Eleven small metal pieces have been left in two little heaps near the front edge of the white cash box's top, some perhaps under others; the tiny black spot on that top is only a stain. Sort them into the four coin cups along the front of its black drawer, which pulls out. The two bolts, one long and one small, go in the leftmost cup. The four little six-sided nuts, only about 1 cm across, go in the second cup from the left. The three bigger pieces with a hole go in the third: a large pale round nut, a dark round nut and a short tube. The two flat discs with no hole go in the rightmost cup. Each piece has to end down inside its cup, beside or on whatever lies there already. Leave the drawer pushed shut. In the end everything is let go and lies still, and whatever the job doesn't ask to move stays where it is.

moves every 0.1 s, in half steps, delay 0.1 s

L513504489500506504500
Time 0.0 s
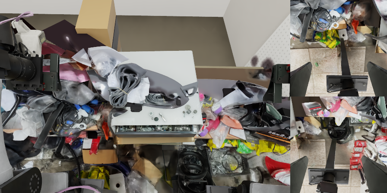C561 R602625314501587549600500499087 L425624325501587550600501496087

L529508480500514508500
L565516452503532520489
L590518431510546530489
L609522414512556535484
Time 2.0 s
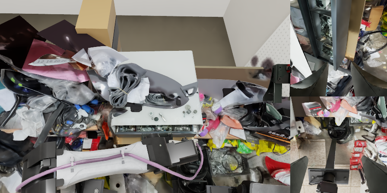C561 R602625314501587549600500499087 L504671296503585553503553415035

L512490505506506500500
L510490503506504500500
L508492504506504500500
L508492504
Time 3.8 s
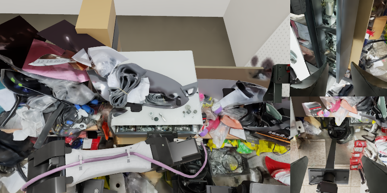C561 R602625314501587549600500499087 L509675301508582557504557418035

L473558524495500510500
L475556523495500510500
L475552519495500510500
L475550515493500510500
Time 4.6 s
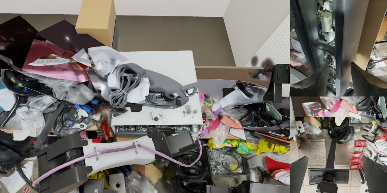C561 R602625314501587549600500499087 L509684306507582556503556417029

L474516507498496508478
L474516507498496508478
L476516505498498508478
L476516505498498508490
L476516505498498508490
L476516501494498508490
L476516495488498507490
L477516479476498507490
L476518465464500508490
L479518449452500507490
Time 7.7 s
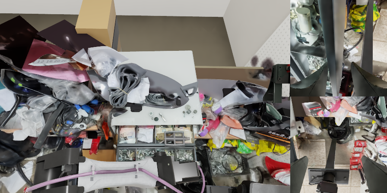C561 R602625314501587549600500499087 L506689275504597525501525403036

L500496494
L502476500
L502458504
L506408508503500490500
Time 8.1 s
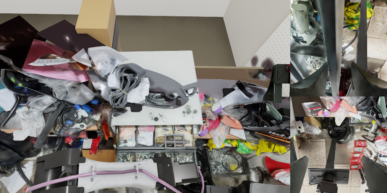C561 R602625314501587549600500499087 L504689272501598520501520402036

L521362511503502476500
L541336546499500452500
L546334580497500438500
L539368626494500436500
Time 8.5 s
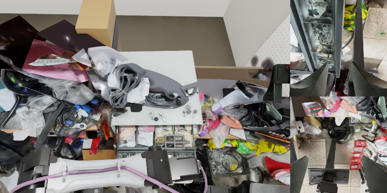C561 R602625314501587549600500499087 L504671272510598516504515401036

L534400652495504438500
L532430646495510446500
L531440628497516452500
L529448589500518462500
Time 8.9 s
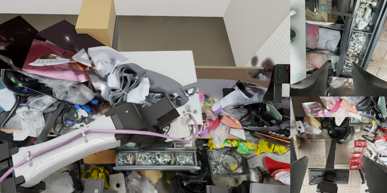C561 R602625314501587549600500499087 L507658295538592511516505401036

L528458567502516470500
L524472543505514482500
L520478533507510490500
L516480529512506493500
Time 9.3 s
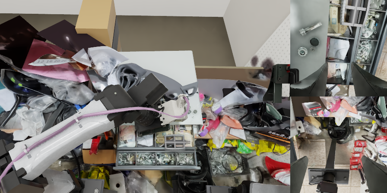C561 R602625314501587549600500499087 L510655301550586504511499401036

L512480531512502493500
L510482532512502495500
L510482532512502495500
L508486528510500495500
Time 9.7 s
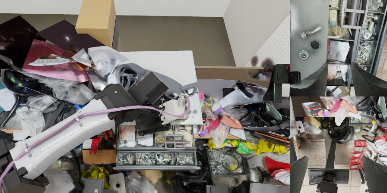C561 R602625314501587549600500499087 L511653302552585504509499400036

L503492520508500498500
L499496512
L498498506
L498500506
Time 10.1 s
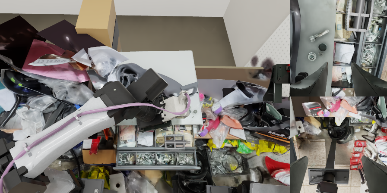C561 R602625314501587549600500499087 L512652304554584506508502400036

L498500504
hold
hold
hold
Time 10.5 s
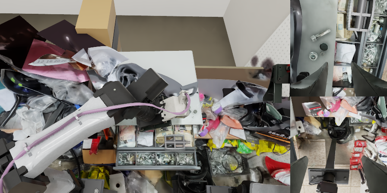C561 R602625314501587549600500499087 L512652305553584507508503400036

hold
hold
L504500502502508506500
L506500504505516510500
L510504507511540521494
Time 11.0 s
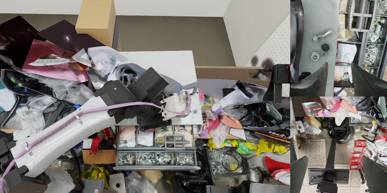C561 R602625314501587549600500499087 L512652306553585507507504400036

L515508509518562531494
L525508515524582539491
L529510514528594541494
L529510516530600540492
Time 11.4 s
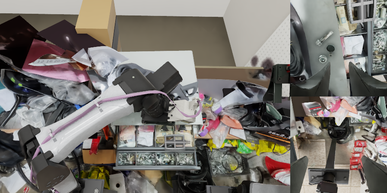C561 R602625314501587549600500499087 L514652308537593499478507403027

L525510519530602540495
L521510517530598540493
L517512517528594539495
L515518517522572531495
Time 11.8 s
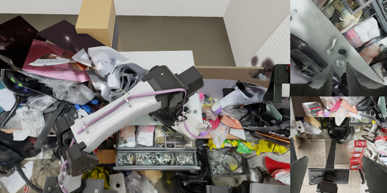C561 R602625314501587549600500499087 L518654310515599498434509425019

L515524517517554523500
L509530512509534516500
L504534502505520512500
L502528494500512508500
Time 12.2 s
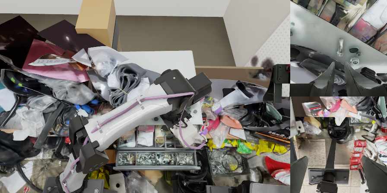C561 R602625314501587549600500499087 L520656314506600505417508445015

L495526486497508510500
L495518484496506508500
L495518484496506506500
L495518484496504506500
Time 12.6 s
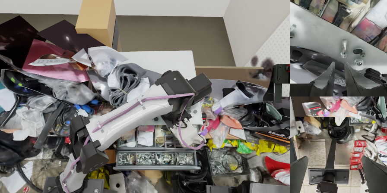C561 R602625314501587549600500499087 L521658315506600506416508447015

L493516484496504508500
L497508486496504504500
L497506490
L496504494
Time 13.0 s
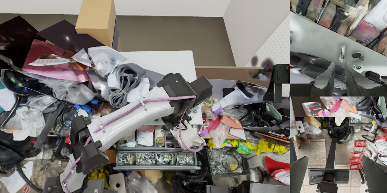C561 R602625314501587549600500499087 L521659314504600505415506448015

L498502496
hold
hold
L496508494498500502500
L492514492
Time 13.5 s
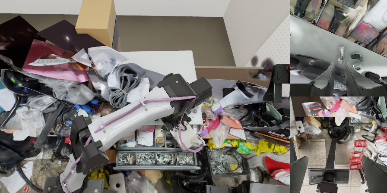C561 R602625314501587549600500499087 L520660313503600504414505449015

L492518494
L498510498
L500514498
L500520500
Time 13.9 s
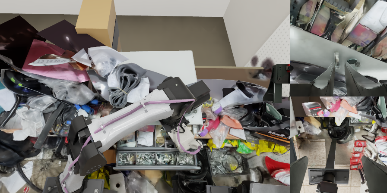C561 R602625314501587549600500499087 L519663313502600504414504449015

L500524500
L502518502
L504516502
L504516502
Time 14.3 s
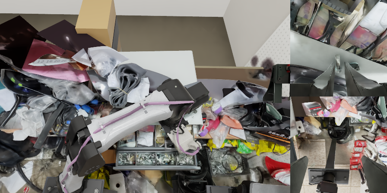C561 R602625314501587549600500499087 L519664312502600504414503449015

L504516502
L504516502
L504516502
L504516502
L504516502
L504516502
L504516502
L504516502
L504516502
L504516502
L504516502
L506510498
L510504495
L510504495498498498495
L512504495498498498495
L510504497498498498493
